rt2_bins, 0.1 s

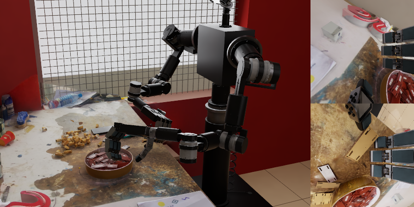R 343 56 51, 37 1 -93, -35 -92 -15, 24, tips -112 -67 130, -103 -103 126, -73 -114 125, -49 -132 119. L 580 375 150, 25 32 -92, 96 -21 19, 58, tips -112 60 135, -120 128 137, -94 145 136, -70 163 128. Camera 938 1678 887, -32 -88 -34, -94 34 0

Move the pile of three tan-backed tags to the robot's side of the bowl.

0 132 144 126 128 133 114 204 128 128 128 128 128 128 128 128 128 128 128 128 128 128 128 128 128 128 127 128 128 128 128 128 128 128 128 128 128 128 128
